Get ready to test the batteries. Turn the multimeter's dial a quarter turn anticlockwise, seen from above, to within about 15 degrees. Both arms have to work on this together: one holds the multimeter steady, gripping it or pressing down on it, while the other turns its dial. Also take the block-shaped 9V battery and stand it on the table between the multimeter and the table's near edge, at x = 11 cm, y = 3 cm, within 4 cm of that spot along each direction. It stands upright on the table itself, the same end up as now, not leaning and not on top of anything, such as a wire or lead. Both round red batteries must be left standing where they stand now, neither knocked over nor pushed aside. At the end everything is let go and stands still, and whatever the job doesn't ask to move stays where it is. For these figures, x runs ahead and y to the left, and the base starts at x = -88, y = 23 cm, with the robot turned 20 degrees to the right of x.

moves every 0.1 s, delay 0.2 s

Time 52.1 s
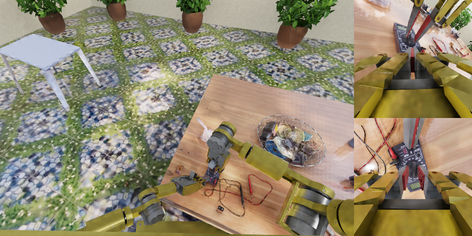C549 R546713342500600500433500574020e595624284 L538713333576553538564452440000e416639254 E500550

R500502500e505498504 L499502500
Re505498504 L499502500
L499502499
L499502499
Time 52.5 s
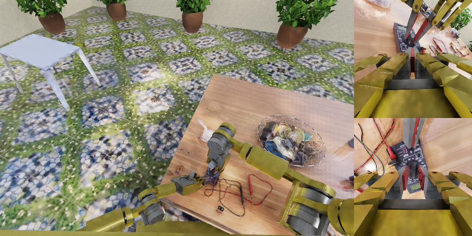C549 R546714342500600500433500574020e595623285 L538713333576553538564452440000e416639254 E500550

hold
L499502500
L499502500
L499502499
L499502499
R500501500500501500487 L499502499
R500501500500501500487 L499503499
R500500500500500500491 L499502499
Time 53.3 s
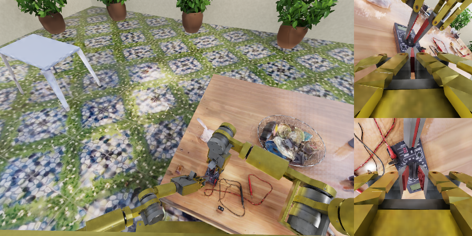C549 R547714342500600500433500574018e596623285 L538713333576553538564452440000e416640254 E500550

L499502499
L500502500
L500502499
L499502499
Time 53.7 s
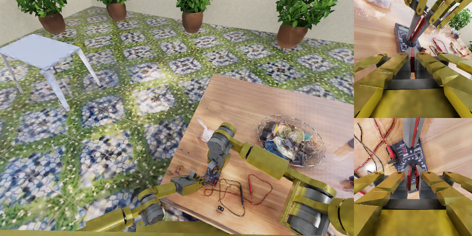C549 R547714343500600500433500575007e596623285 L538713333576553538564452440000e416640254 E500550

L499502499
R499500500500494500500 L499502499
R500500500500489500500 L499502499
R501500500500482500500 L499502500
R500501500500475500500 L499502499
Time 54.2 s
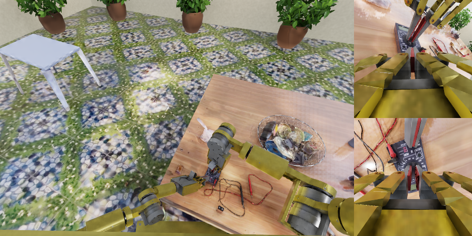C549 R547714342500600500429500571007e596623286 L538713333576553538564452440000e416640254 E500550

R500500500500471500500 L499502499
R501500501500468500500 L499503499
R501500501500468500500e500501499 L499503499
R501500501500469500500e497504496 L499502499
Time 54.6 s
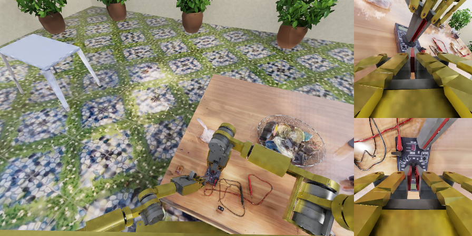C549 R547714342500600500407500536007e598621288 L538713333576553538564452440000e416640254 E500550

R499500500500469500500
R500500500500468500500 L499502499
R501500500500468500500 L499502499
R501500501500468500500e498504496 L499502500
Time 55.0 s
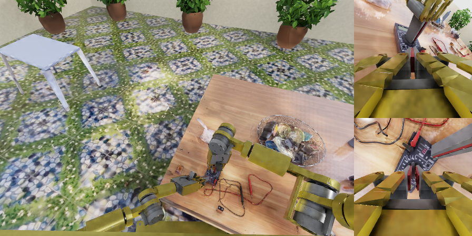C549 R547714343501600500401501486007e599620289 L538713333576553538564452440000e416640254 E500550

R500500501500472500500e494507492 L499502500
R498501499500477500500 L499503499
R500501499500484500500 L499503499
R500500500500490500500 L499502499
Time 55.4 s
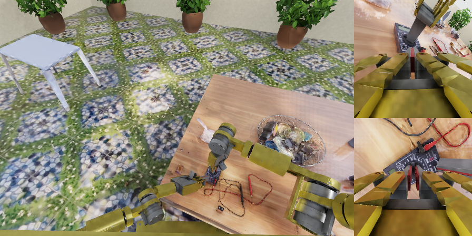C549 R547714343501600500418501443007e599620289 L538713333576553538564452440000e416639254 E500550

R500500500500495500500e496505494 L499502499
Re495506493 L500502499
L499502499
L499502499
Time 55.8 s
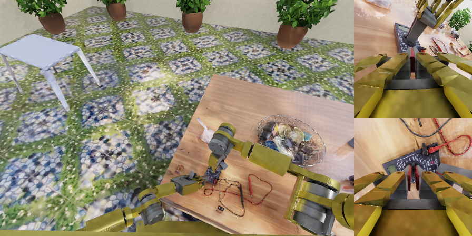C549 R547714343501600500426501432007e599620289 L538713333576553538564452440000e416639254 E500550

L499502499
L499502499
L499503499
L499502499
R500500500500500500525 L499502499
R500499500500500500525
R500490501500500500519 L499494499
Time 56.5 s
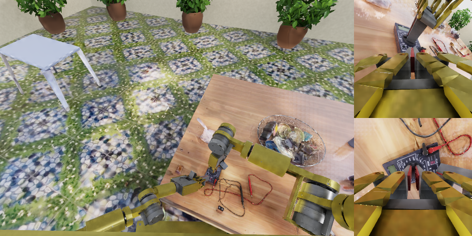C549 R547714343501600500426501432010e599621288 L538713333576553538564452440000e415640254 E500550

R500483500500500500505 L500486499
R500484500e497504496 L500483500
R500486501e496504495 L500484500
R499493500 L500492500
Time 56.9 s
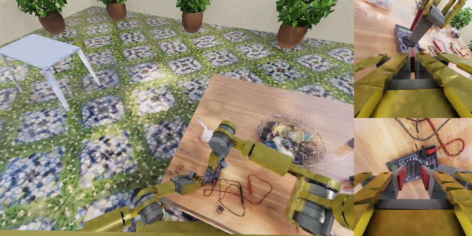C549 R547710343501600500427501432030e599621288 L537711333575554538565453440000e414640253 E500550

hold
hold
hold
R500496500500500500535 L496496498499500500540
